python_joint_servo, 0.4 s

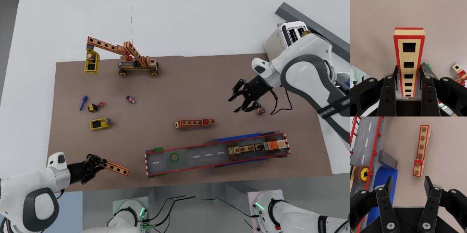R joints -13 13 28 -93 29 93 -88, 521 -135 254, -32 50 -80, 94 23 -24, 57. L joints -5 -52 32 -160 -5 113 -37, 295 469 156, 17 -46 -87, 82 -43 38, 31. Camera 324 140 934, 23 -2 -97, -5 -100 1
right.servo_j([-0.232, 0.228, 0.483, -1.623, 0.515, 1.619, -1.531])
right.gripper.move(0.057)
left.servo_j([-0.088, -0.905, 0.553, -2.793, -0.092, 1.971, -0.652])
left.gripper.move(0.031)

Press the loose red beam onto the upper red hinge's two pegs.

right.servo_j([-0.203, 0.413, 0.543, -1.493, 0.689, 1.557, -1.524])
left.servo_j([-0.225, -1.011, 0.511, -2.778, -0.190, 2.009, -0.565])
left.gripper.move(0.000)
